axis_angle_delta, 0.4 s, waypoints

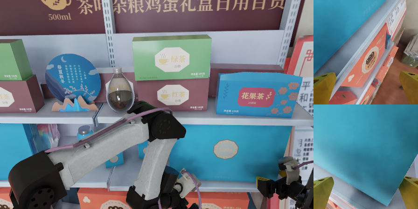R 370 -351 -254, 86 45 -22, 46 -89 -1, 94. L 303 -55 -293, 56 -61 -56, -80 -58 -17, 94. Camera -238 8 364, 88 6 -47, 5 -100 -3

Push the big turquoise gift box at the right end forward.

right position: -1.0 -0.2 0.7; rotation: 0.26 -0.26 0.93 3.4
left position: 1.6 0.8 1.8; rotation: -0.35 -0.56 0.75 4.7
